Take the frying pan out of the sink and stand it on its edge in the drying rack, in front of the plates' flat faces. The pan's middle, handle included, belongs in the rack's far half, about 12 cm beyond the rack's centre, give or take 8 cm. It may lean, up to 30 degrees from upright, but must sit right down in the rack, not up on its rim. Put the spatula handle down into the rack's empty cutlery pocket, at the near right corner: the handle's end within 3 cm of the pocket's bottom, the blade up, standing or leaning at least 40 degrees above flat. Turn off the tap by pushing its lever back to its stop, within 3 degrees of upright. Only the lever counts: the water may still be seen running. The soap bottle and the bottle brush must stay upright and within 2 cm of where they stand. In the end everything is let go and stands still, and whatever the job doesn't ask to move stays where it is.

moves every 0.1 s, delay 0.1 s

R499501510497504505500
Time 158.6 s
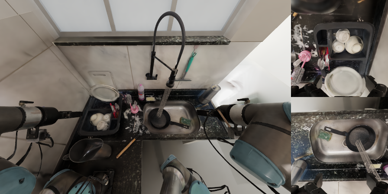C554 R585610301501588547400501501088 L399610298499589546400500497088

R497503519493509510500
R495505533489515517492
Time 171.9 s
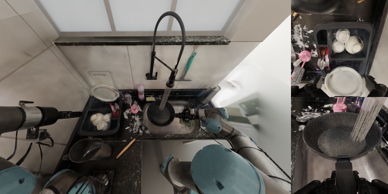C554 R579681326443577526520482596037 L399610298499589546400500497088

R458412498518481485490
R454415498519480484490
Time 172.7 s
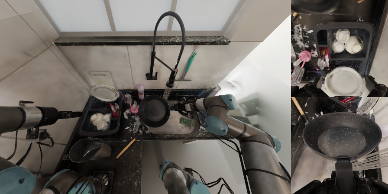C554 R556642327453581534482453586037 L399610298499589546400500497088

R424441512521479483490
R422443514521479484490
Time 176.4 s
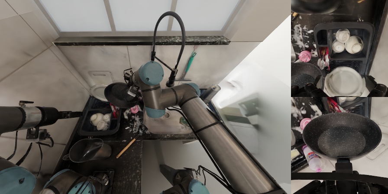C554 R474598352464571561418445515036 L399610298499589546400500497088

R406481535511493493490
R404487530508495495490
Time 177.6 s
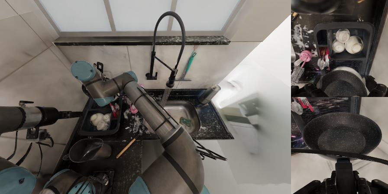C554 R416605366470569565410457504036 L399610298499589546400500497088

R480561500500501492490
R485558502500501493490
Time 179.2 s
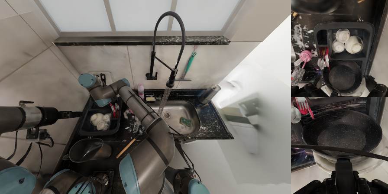C554 R408636375480580557405470510037 L399610298499589546400500497088

R499507506497500499490
R499506503
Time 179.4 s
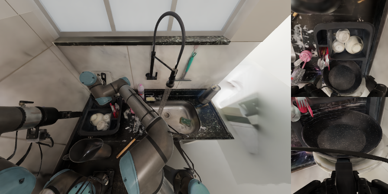C554 R409637376480581556405470510037 L399610298499589546400500497088

R499506501
R499506500
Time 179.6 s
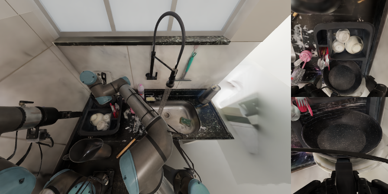C554 R408637377480581555405470510037 L399610298499589546400500497088

R500506500
R500506499
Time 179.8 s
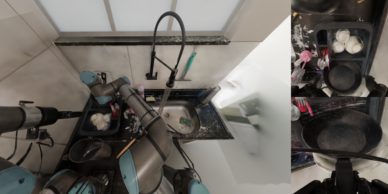C554 R408637377480581555405470511037 L399610298499589546400500497088

R500506499
R500506499
R500506499
R500506499
R500506499
R500506499
R500506499499500500521
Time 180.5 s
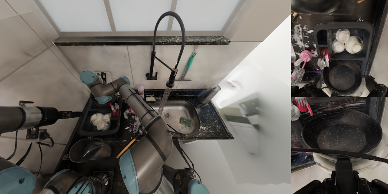C554 R408637377480581555405470511037 L399610298499589546400500497088

R500506499499500500521
R500506499499499500521
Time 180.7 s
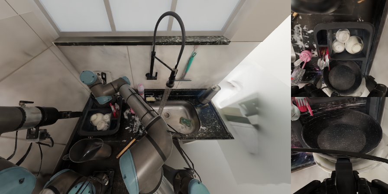C554 R408637377480581555405470511037 L399610298499589546400500497088

R499506498499499499521
R499504499499499499516
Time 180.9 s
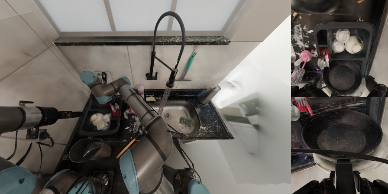C554 R408638377480581555405470511049 L399610298499589546400500497088

hold
hold
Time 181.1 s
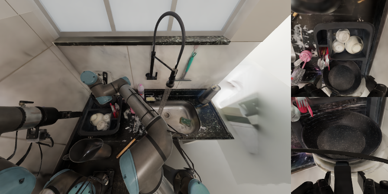C554 R408638376480582554405470510057 L399610298499589546400500497088

hold
hold
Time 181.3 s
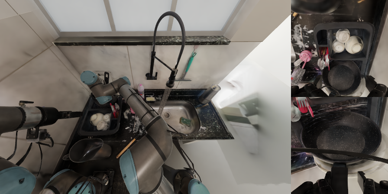C554 R408638376480582554405470510057 L399610298499589546400500497088

hold
hold
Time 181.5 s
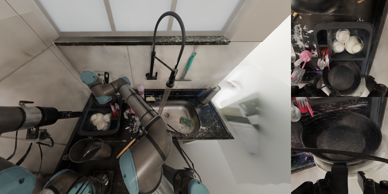C554 R408639376480582554405471510057 L399610298499589546400500497088

hold
R502492495
R504485490
R510476482
R515468475499501501500
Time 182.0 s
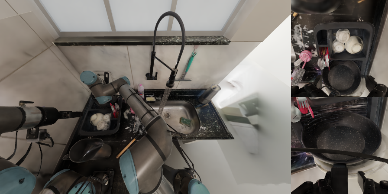C554 R408638376480582554405471510057 L399610298499589546400500497088

R527467465497503501500
R538467458494504501500
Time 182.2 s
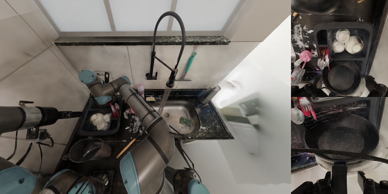C554 R410634373480582554405471510057 L399610298499589546400500497088

R552473449490505502500
R565478444487506503500
